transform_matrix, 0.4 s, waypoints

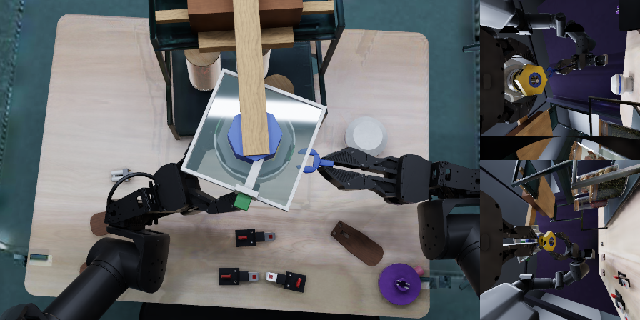R 360 -80 252, 6 95 31, -100 7 -1, 9. L 362 49 256, 29 -82 50, 94 33 -1, 84. Camera 167 53 1206, 20 1 -98, 6 -100 0
right matrix: 0.031 -0.998 0.063 0.360 0.307 0.070 0.949 -0.080 -0.951 -0.010 0.308 0.252; gripper: 0.009
left matrix: 0.155 0.944 0.292 0.362 -0.471 0.331 -0.818 0.049 -0.869 -0.011 0.495 0.256; gripper: 0.084

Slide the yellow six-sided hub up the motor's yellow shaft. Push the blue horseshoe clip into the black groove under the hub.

right matrix: 0.031 -0.998 0.063 0.360 0.307 0.069 0.949 -0.080 -0.951 -0.010 0.308 0.252; gripper: 0.000
left matrix: 0.125 0.967 0.222 0.365 -0.482 0.255 -0.838 0.049 -0.867 -0.002 0.497 0.258; gripper: 0.069
